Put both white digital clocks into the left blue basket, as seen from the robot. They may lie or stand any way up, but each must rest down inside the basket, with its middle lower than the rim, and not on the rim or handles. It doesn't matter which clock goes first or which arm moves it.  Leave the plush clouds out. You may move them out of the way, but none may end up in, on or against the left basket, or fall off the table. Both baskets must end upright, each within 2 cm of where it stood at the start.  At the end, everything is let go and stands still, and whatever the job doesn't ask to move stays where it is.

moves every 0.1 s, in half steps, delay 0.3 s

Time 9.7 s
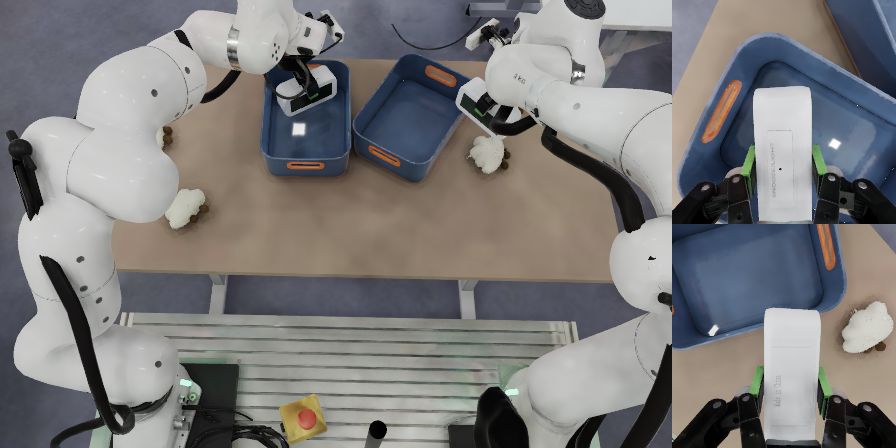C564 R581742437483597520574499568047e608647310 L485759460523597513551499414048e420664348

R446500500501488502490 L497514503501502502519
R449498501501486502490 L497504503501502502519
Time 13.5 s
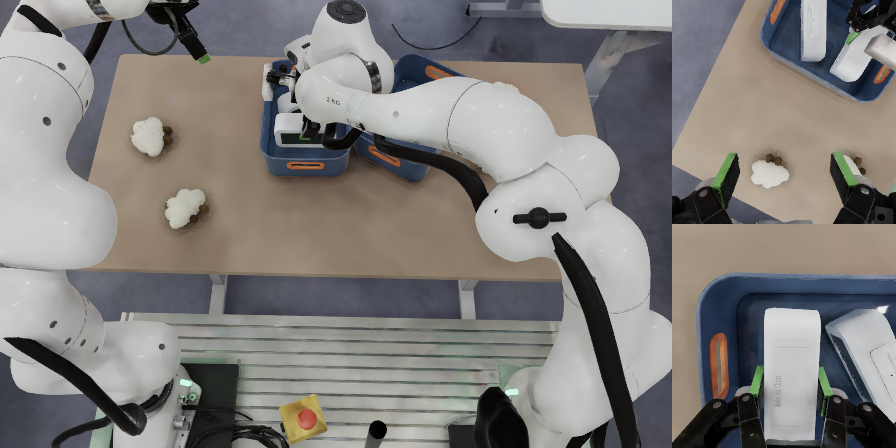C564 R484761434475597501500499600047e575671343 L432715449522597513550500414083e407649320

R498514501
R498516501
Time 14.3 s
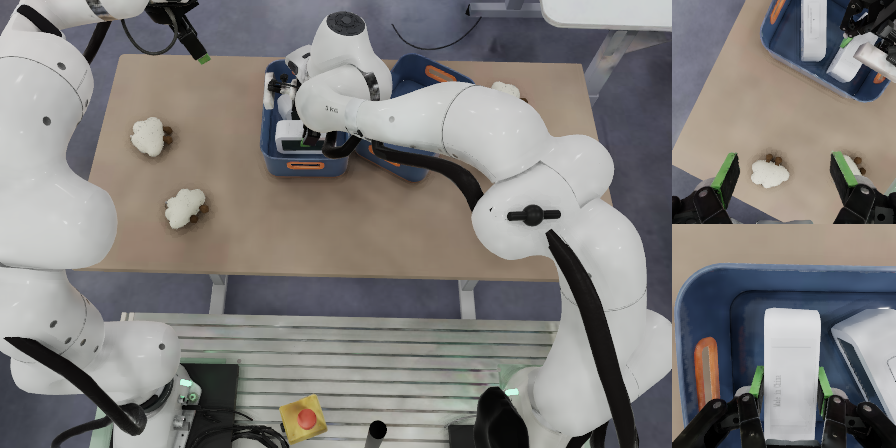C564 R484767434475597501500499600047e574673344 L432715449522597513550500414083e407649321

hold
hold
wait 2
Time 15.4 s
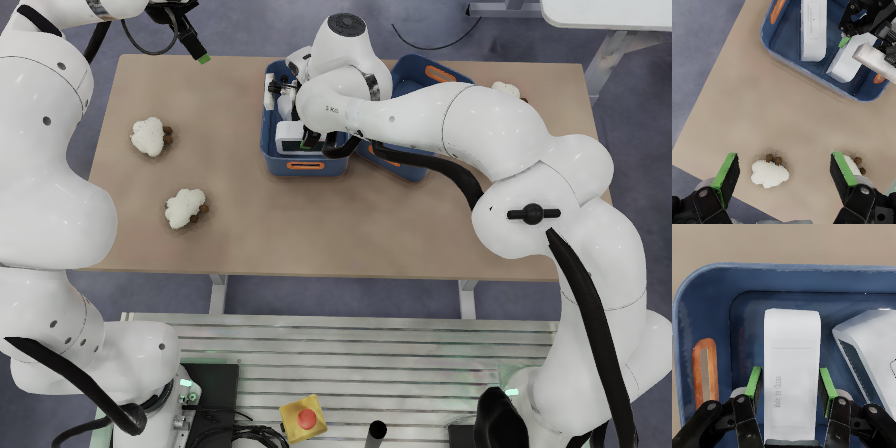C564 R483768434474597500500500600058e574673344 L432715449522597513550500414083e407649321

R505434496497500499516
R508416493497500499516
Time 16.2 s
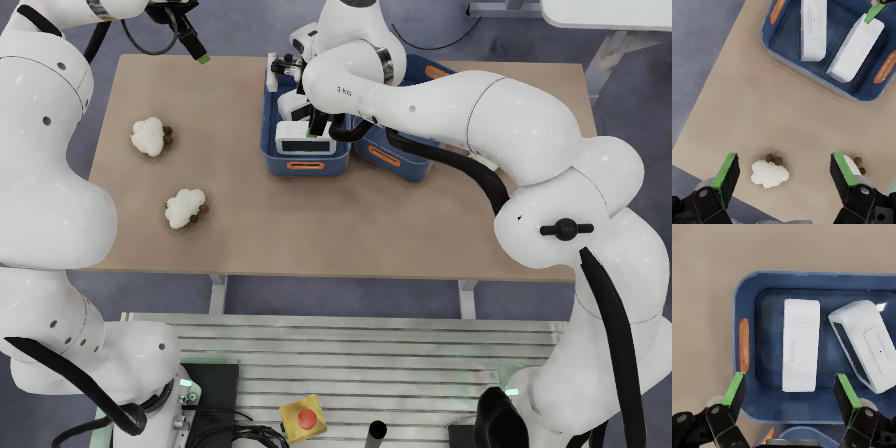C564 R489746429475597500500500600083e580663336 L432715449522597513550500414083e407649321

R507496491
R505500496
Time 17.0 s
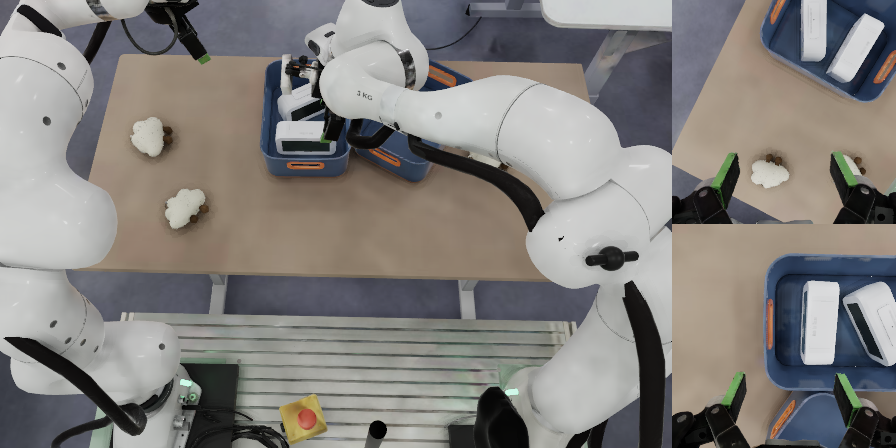C564 R495740421475597500500500600083e586657328 L432715449522597513550500414083e407649321

hold
hold
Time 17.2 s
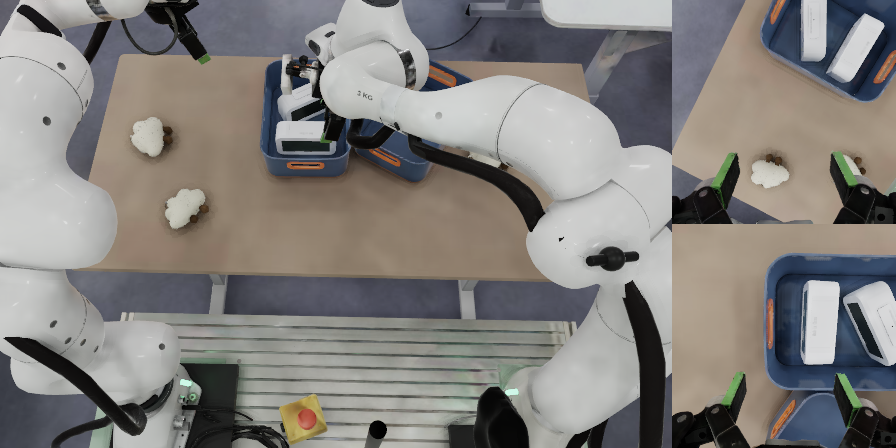C564 R495740421475597500500500600083e586656328 L432715449522597513550500414083e407649321

hold
hold
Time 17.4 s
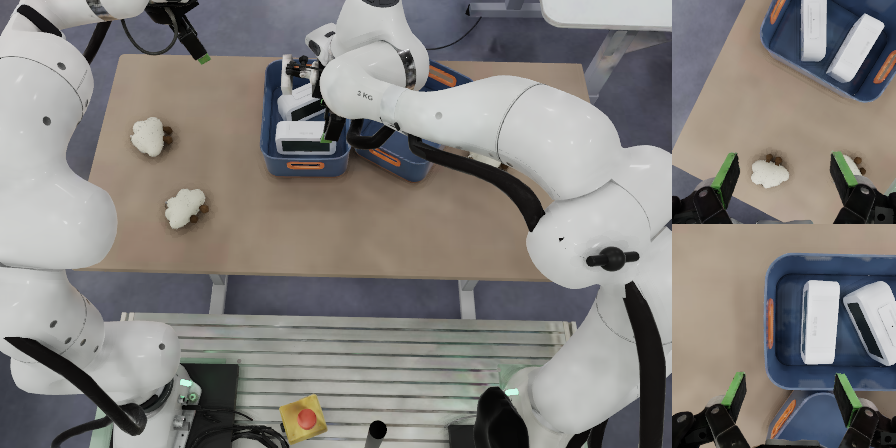C564 R495740421475597500500500600083e586656328 L432715449522597513550500414083e407649321

hold
hold
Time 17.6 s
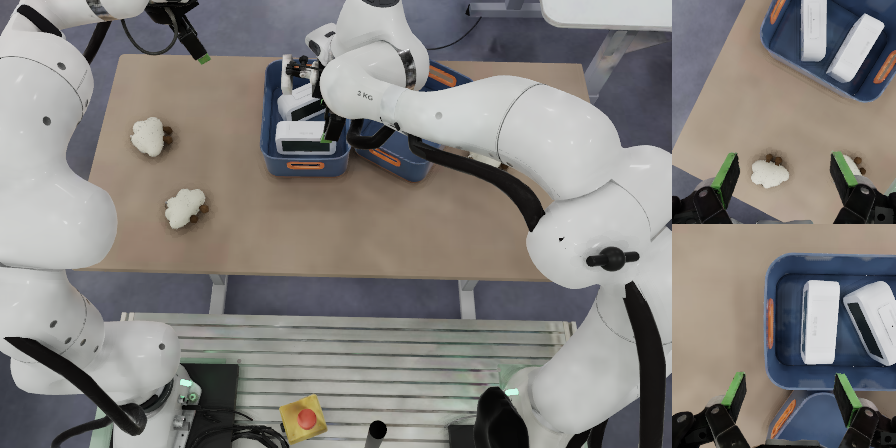C564 R495740421475597500500500600083e586656328 L432715449522597513550500414083e407649321

hold
hold
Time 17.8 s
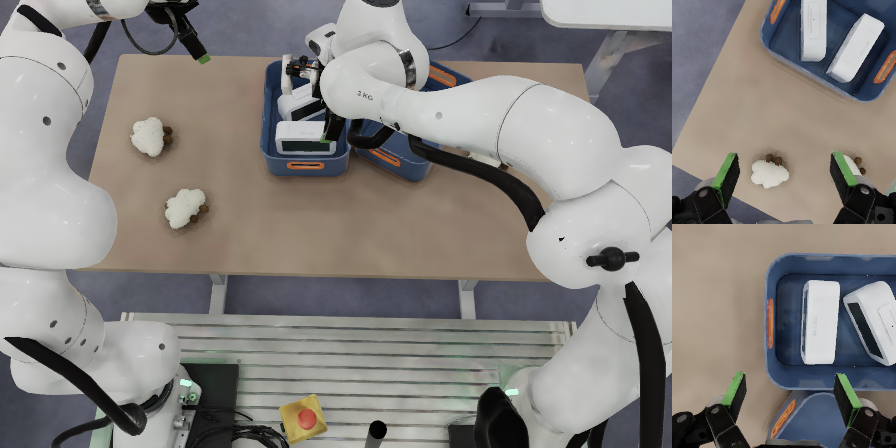C564 R495740421475597500500500600083e586656328 L432715449522597513550500414083e407649321

done
